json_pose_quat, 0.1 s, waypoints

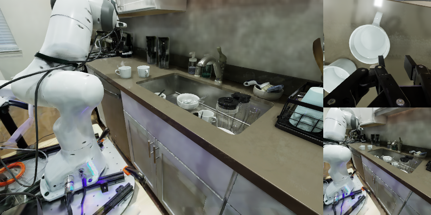R 436 558 156, 2 -11 -99, -16 98 -12, 36. Camera -13 -495 337, 54 68 -49, 78 -63 -1
{"arm": {"position": [0.436, 0.558, 0.156], "rotation": [0.005, -0.081, 0.995, -0.058], "gripper": 0.036}}

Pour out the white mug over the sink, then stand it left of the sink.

{"arm": {"position": [0.435, 0.559, 0.159], "rotation": [0.004, -0.084, 0.995, -0.052]}}
